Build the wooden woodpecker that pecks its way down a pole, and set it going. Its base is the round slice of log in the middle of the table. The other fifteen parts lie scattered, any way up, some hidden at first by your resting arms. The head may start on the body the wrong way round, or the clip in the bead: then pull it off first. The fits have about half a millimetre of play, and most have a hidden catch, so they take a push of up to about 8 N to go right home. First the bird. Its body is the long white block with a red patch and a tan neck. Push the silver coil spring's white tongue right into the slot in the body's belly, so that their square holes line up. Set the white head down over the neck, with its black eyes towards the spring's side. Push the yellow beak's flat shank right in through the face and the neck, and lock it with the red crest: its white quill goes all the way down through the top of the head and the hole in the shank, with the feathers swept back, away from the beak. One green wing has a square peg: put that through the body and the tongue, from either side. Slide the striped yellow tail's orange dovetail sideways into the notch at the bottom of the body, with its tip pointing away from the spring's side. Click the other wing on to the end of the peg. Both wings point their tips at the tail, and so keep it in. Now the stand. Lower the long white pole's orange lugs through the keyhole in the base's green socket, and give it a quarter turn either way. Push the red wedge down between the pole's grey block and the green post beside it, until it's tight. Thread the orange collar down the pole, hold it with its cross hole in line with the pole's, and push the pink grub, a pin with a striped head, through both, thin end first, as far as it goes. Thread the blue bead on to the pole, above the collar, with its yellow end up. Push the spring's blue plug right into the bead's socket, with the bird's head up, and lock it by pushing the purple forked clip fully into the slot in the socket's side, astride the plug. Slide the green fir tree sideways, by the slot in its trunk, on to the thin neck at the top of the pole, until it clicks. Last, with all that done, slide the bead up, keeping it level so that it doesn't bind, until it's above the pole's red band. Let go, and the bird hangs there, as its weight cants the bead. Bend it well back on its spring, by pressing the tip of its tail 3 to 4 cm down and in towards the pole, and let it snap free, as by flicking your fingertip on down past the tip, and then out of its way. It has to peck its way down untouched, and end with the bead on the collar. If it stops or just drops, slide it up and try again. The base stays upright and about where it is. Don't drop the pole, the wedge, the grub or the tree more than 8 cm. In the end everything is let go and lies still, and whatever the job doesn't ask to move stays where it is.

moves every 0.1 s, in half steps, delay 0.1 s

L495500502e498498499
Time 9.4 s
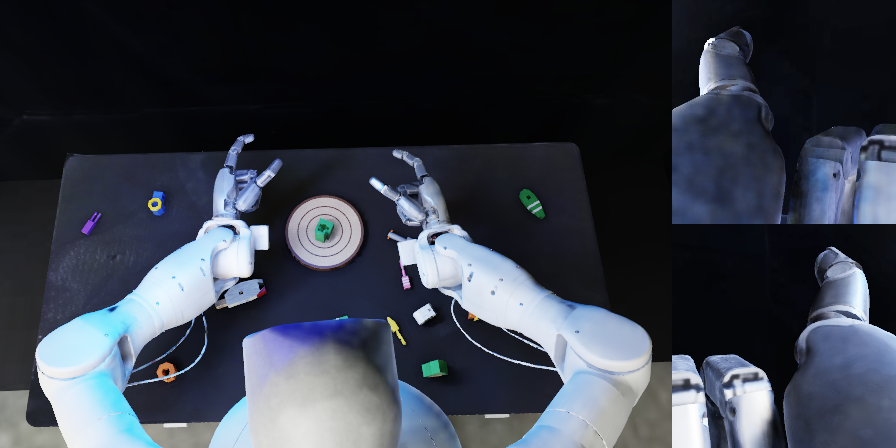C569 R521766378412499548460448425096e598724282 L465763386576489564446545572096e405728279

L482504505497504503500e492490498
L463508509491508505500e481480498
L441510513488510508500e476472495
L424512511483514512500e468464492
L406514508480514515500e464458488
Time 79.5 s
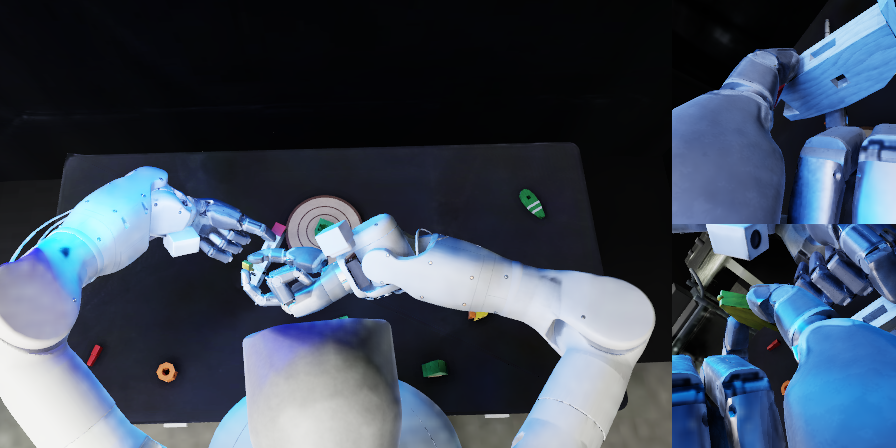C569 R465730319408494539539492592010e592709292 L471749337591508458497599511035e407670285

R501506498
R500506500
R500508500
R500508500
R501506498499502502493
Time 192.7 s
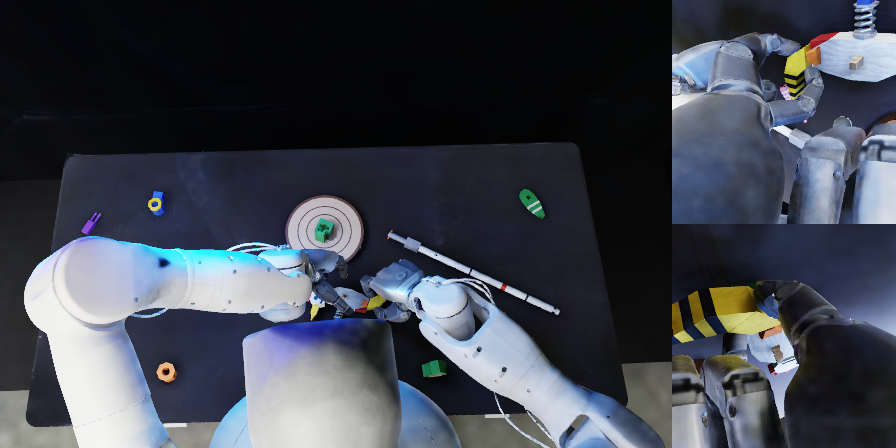C569 R518802321476597491532500405018e604743252 L501783322537586464487543589077e423678296

R498508499e505492509
R498506499e505490509
R501504503
R500506500
R500506500
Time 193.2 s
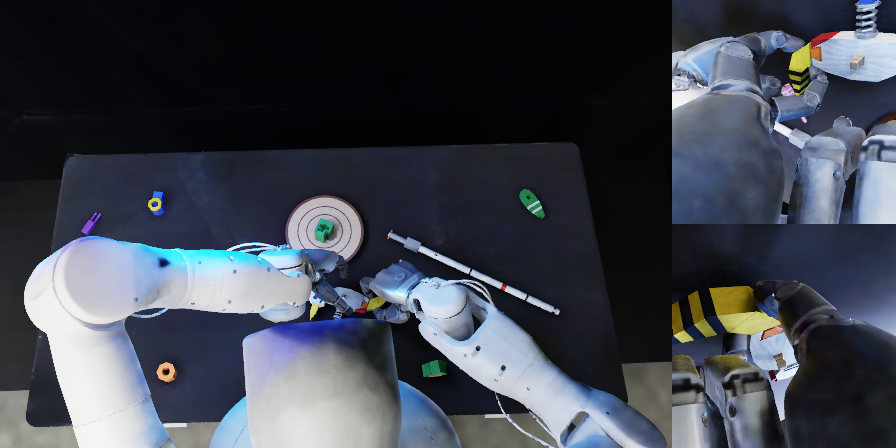C569 R518803321476597491532500405018e604743253 L501783322537586464487543589077e423678296

hold
hold
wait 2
R501502498501500498517
R501502498501500498517
R501502498500500500512
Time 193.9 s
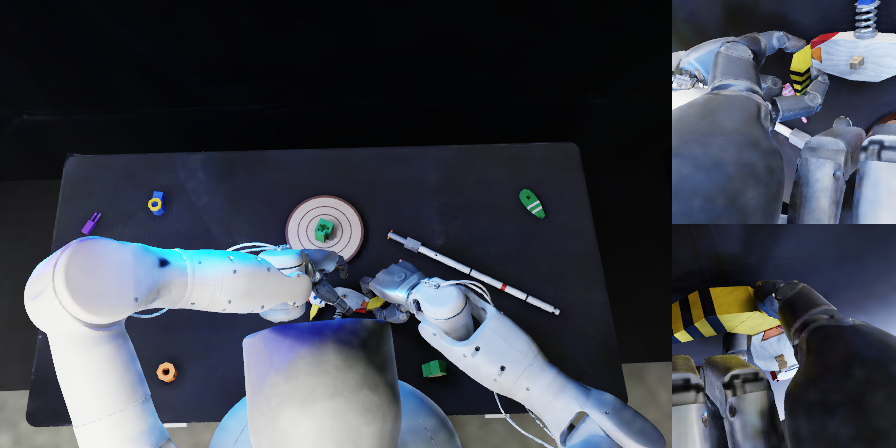C569 R518804321476597492532500405023e604743253 L501783322537586464487543589077e423678296

hold
hold
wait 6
R502488501
R502476501
R504472502
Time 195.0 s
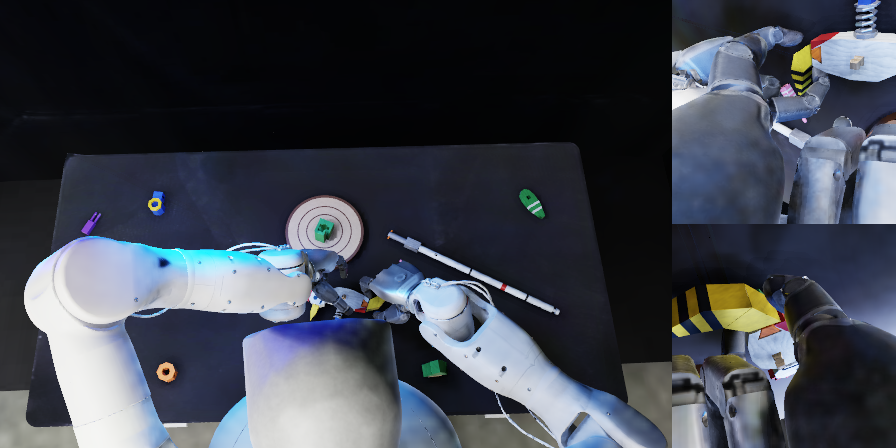C569 R518802321476597492532500405029e605742252 L501783322537586464487543589077e423678296

R505472503
R505474503
R504476502
R504476502
R505474503
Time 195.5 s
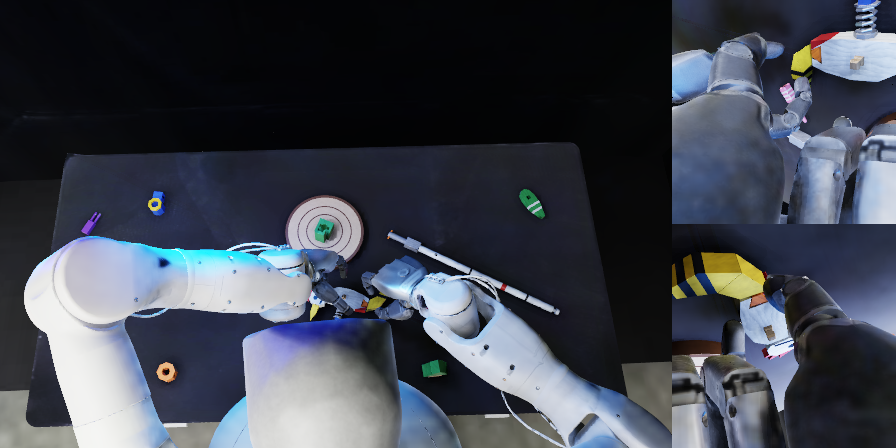C569 R519795321476597492532500405029e607740253 L501783322537586464487543589077e423678296

R505472504
R505474504
R505474503
R504474502
R502486501
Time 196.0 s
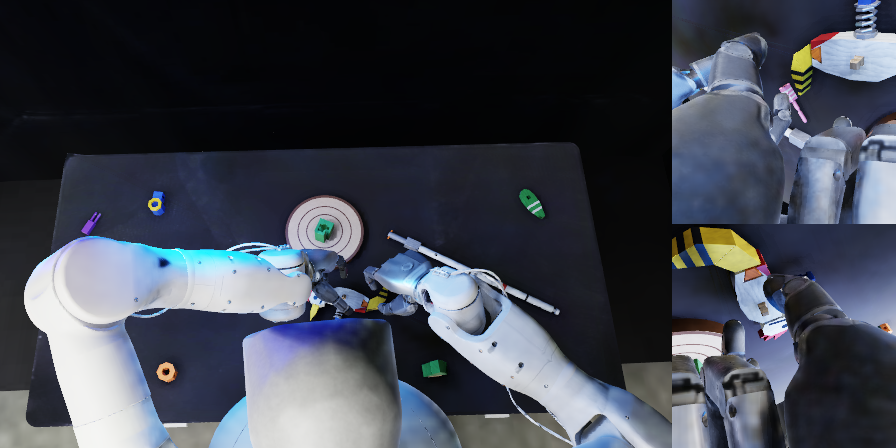C569 R520788322476597492532500405029e608738253 L501783322537586464487543589077e423678296

hold
hold
hold
R508498517503504499500e497502501
R525490564508518502500e491510505
R552480621515536507500e481518509
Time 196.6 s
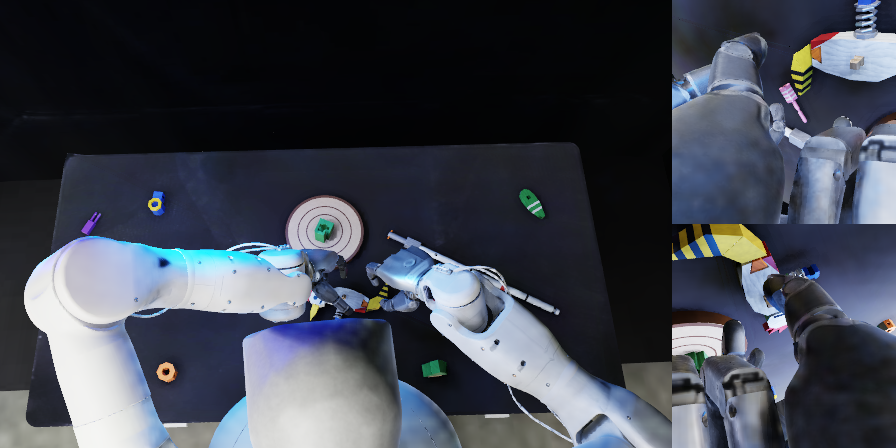C569 R522786326475597494529502404029e608738253 L501783322537586464487543589077e423678296

R583470659520552509500e473526510
R620466674520564514500e466532511
R657472667518572519500e460534510
R684488642512578521500e456536510
R697512604505580522500e453534511
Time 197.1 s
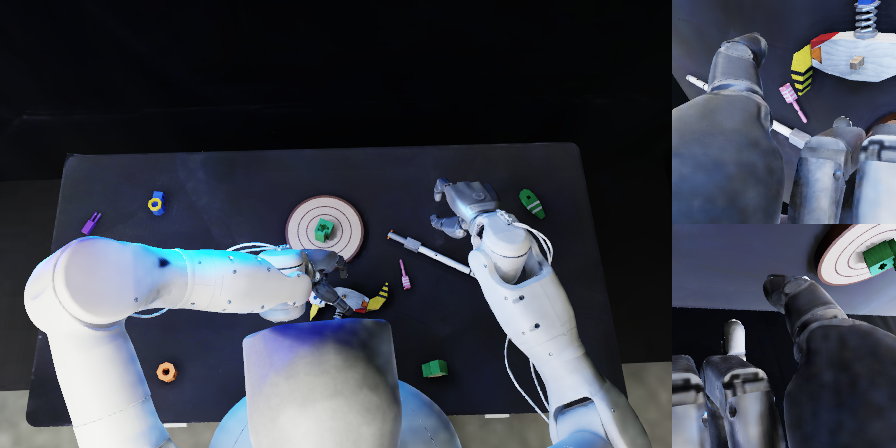C569 R555779369470592527470518406029e599746256 L501783322537586464487543589077e423678296

R692540562500576524500e455530508
R672562524495568524500e458526505
R637572495492556523500e463522503
R594566482492542518500e472516503
R551544486495524511500e484510501
